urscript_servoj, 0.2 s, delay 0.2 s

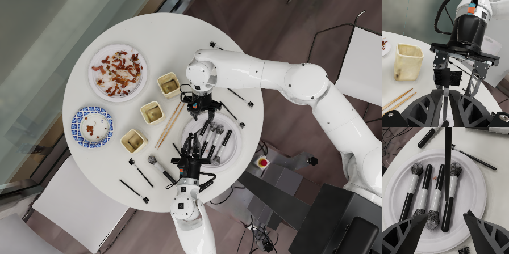R joints -9 -59 -10 -47 38 1 87, 460 -126 120, -34 50 -80, 94 23 -25, 42. L joints 63 -52 -47 -101 -60 30 -16, 462 -52 190, 40 -85 -33, -79 -51 34, 4. Camera 457 -30 1112, 3 -5 -100, -87 -49 0
servoj([-0.1637, -1.0367, -0.1687, -0.8275, 0.6654, 0.0135, 1.5138]) # right
rq_move(108) # right
servoj([1.1028, -0.9136, -0.8135, -1.7629, -1.0422, 0.5216, -0.2781]) # left
rq_move(240) # left

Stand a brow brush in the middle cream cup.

servoj([-0.0825, -0.9418, -0.2431, -0.8846, 0.6465, -0.1600, 1.5618]) # right
rq_move(105) # right
servoj([1.0750, -0.9293, -0.8550, -1.8224, -1.1073, 0.6508, -0.1271]) # left
rq_move(255) # left
